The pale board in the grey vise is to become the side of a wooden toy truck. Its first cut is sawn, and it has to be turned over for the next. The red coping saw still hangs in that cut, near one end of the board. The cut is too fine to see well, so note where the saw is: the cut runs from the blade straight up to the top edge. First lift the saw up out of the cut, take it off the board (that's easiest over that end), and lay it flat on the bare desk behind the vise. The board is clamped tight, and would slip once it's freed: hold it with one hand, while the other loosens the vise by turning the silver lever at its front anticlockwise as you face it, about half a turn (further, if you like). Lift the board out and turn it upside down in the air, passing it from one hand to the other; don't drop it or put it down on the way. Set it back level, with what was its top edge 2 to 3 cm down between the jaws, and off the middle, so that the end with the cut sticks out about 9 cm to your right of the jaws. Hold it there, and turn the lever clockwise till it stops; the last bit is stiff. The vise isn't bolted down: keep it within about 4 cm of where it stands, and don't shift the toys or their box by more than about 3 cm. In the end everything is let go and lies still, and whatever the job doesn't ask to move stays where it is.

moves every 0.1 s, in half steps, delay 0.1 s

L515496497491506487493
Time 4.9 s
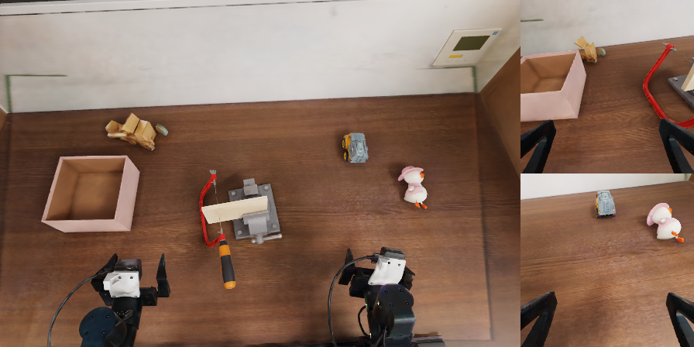C564 R562689289511548587599502486100 L431681286494531595599511503099

L532490494486512474493
L548478493481518462490
L556456495486520456493
L558458494484520453490
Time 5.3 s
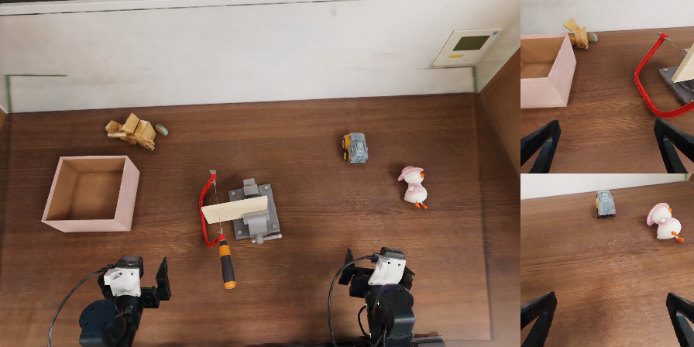C564 R562689289511548587599502486100 L434683285501543590600500499088

L561462492483520451493
L562464493480518451490
L559464493479516449493
L559466493478514450490
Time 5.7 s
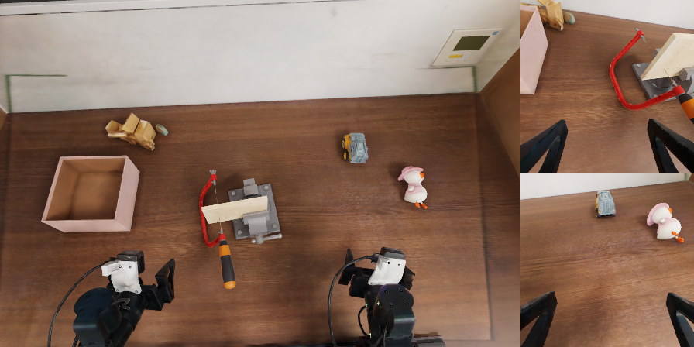C564 R562689289511548587599502486100 L442681283518553583597478493075

L561466492476514451493
L559468493474512452491
L559470493474512452494
L558472491473510453495
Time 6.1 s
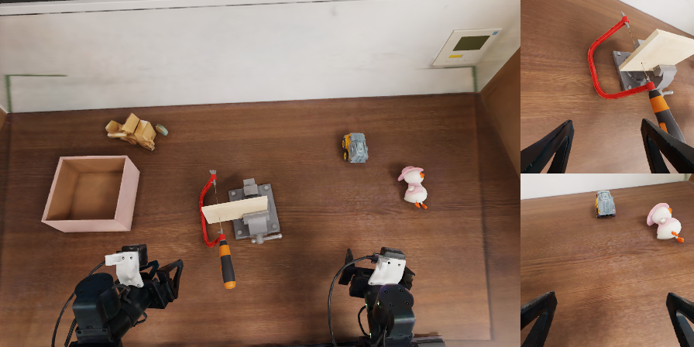C564 R562689289511548587599502486100 L450680282536561571588453496062

L560472490471510455500
L546470494483508466500
L542472495484506468500
L537472495483506470500
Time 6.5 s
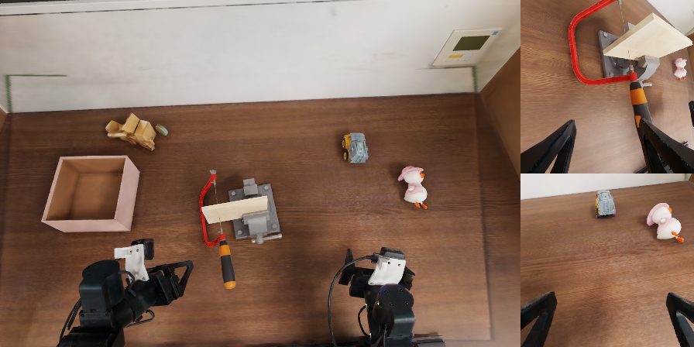C564 R562689289511548587599502486100 L455680280547564561580440502060

L537474495482506471500
L529472498490506478500
L528472496492504479500
L529472498492504479500
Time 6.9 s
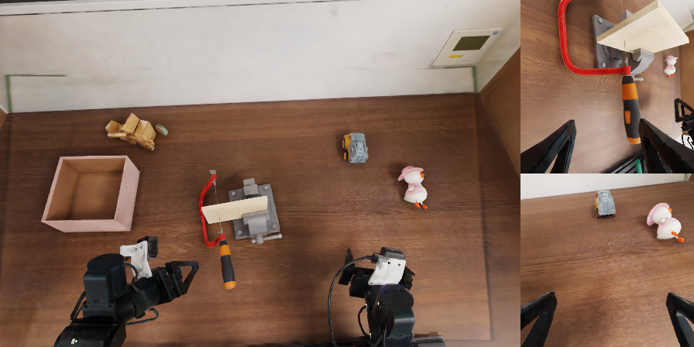C564 R562689289511548587599502486100 L459680279555564554572431509060

L529474498489504479500
L529474498487504480500
L526472500490504480500
L522470500496504486500
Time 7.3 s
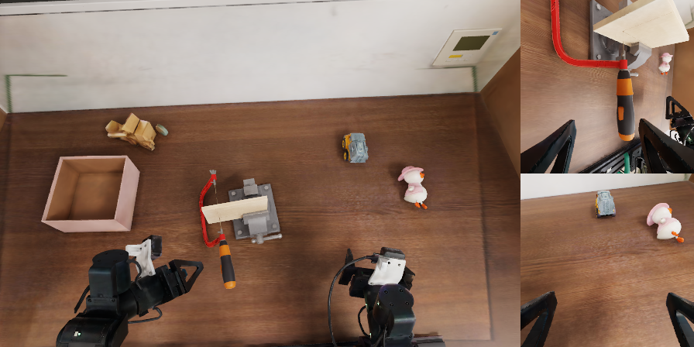C564 R562689289511548587599502486100 L462681279559565548567427515060

L515472502501504490500
L513470501503504491500
L511472502505504492500
L509472503506504494500
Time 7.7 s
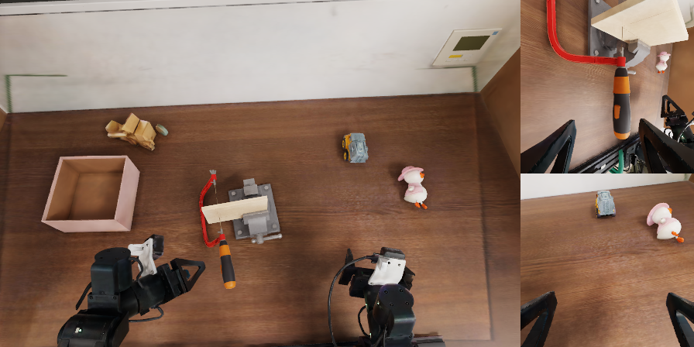C564 R562689289511548587599502486100 L463680279561564547565426516060

L508478502504504495500
L506488501
L503496498
hold
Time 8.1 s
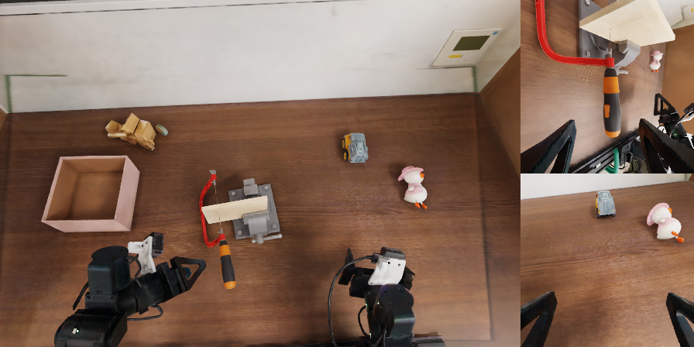C564 R562689289511548587599502486100 L464677279563562547564424514060

hold
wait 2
L519516511503498501494
L539534525504498502494
L549560528498492504492
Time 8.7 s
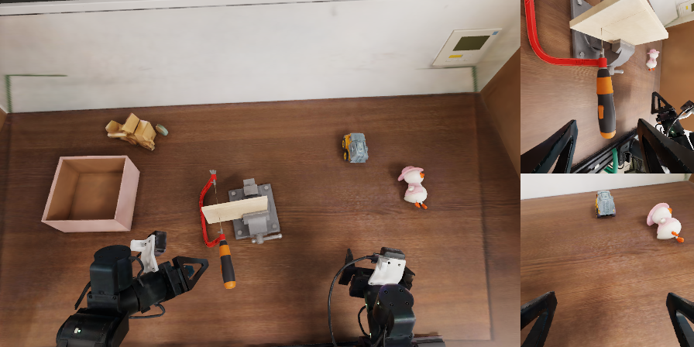C564 R562689289511548587599502486100 L469674281567557549563422504055

L542588525485484507495
L533586526487480509493
L526580529489480509495
L510566522491482508500
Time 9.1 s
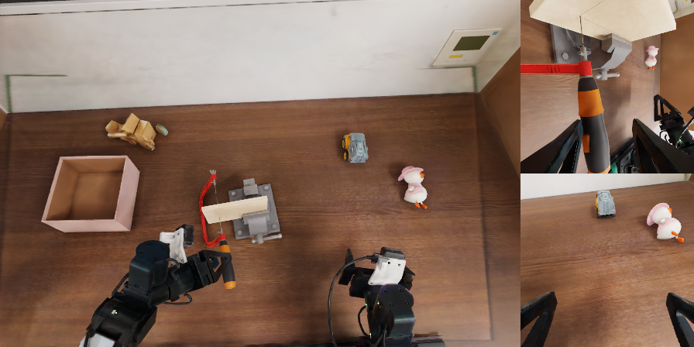C564 R562689289511548587599502486100 L480684286566558547563423506046

L500556514491484508500
L490542506493486507500
L488532503494490506500
L486528500497492507500
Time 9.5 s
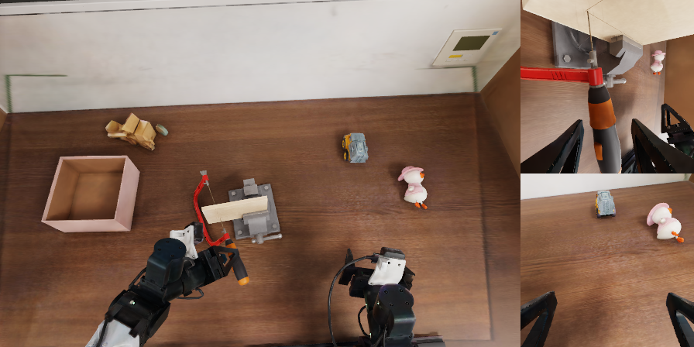C564 R562689289511548587599502486100 L481687288564560548564424511046

L487526499497492507500
L487524499499492506500
L487524499498494504500
L489520498498496504500
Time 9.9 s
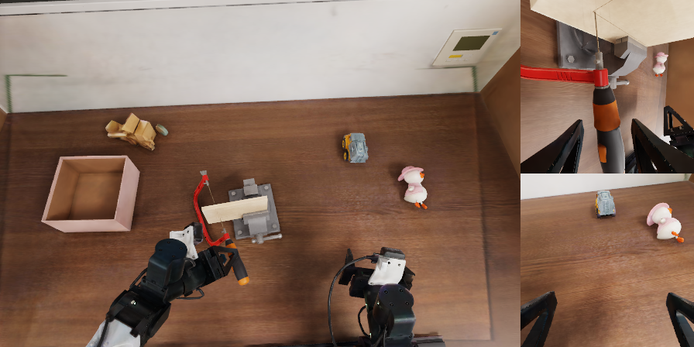C564 R562689289511548587599502486100 L481689288562561549564424512046

L493512500
L496506500
hold
hold
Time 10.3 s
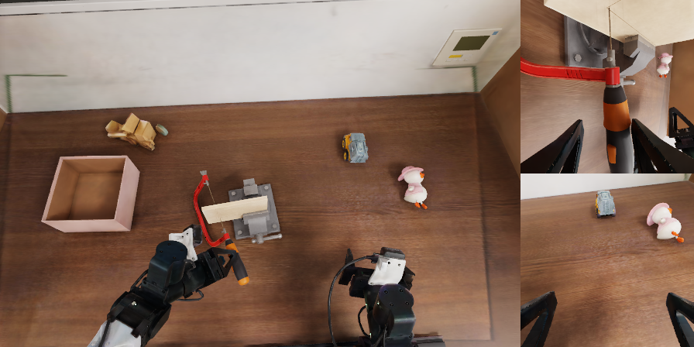C564 R562689289511548587599502486100 L480691288561562549565425514046

L500500500500500500460
L500500500500500500460
L499502498498500501477
L500502500500500500477
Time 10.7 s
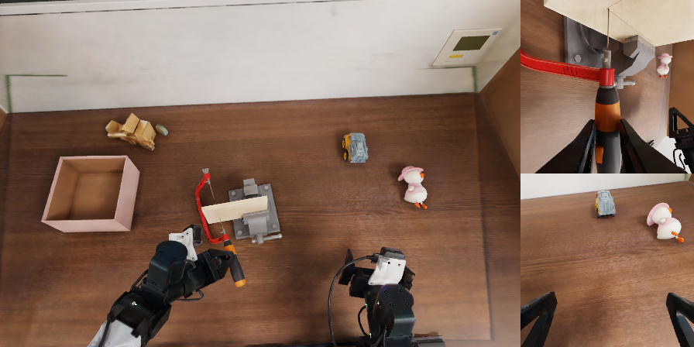C564 R562689289511548587599502486100 L480691288561562549565425513024

L500502500500500500477
L500490500
L499478498
L500452500
L502424503
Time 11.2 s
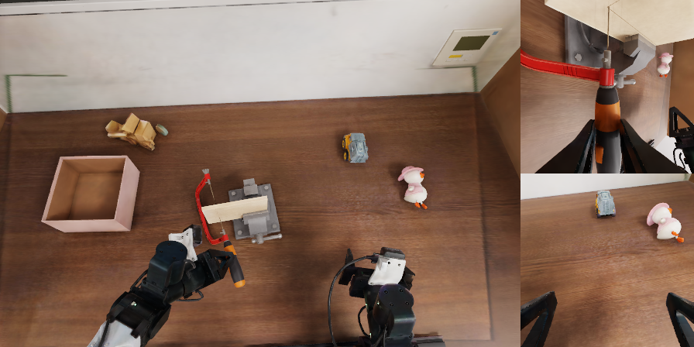C564 R562689289511548587599502486100 L480690287561563548566426514024

L505404508505498497490
L508384516513498494490
L508368521517498494490
L508362523521498492490
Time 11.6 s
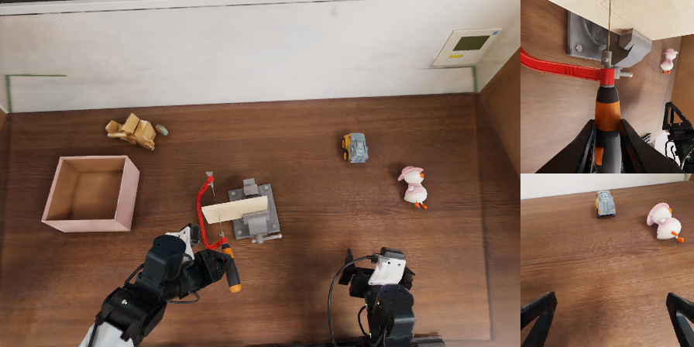C564 R562689289511548587599502486100 L479682285559568543567429520024

L508390521521500492490
L508420516519500493490
L506444510516502495490
L506448510514502496490
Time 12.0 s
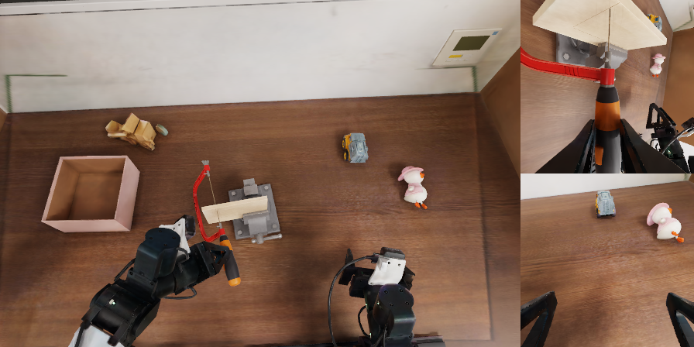C564 R562689289511548587599502486100 L479675286559567545567428520024

L508446512516502495490
L508446512516502495490
L505458508514502496490
L507470503509502496490
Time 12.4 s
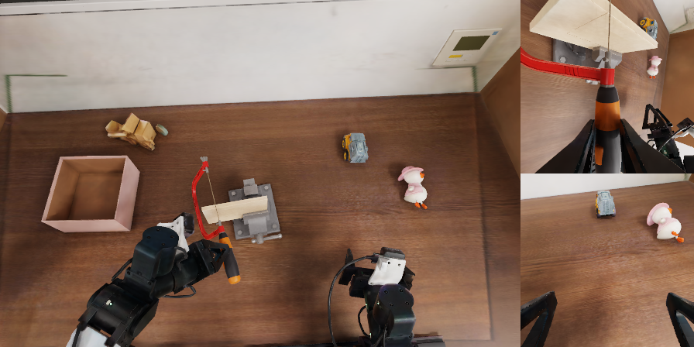C564 R562689289511548587599502486100 L479671287559565548566427518024

L506486501506502498490
L503496501
hold
hold
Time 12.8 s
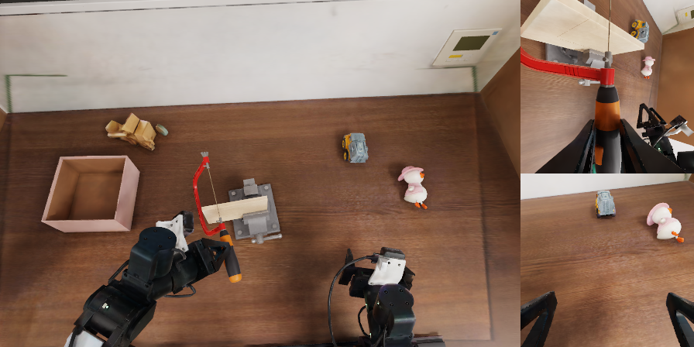C564 R562689289511548587599502486100 L480668287560563549565426515024

hold
hold
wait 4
L472506497504512509490
L445508495508522521490
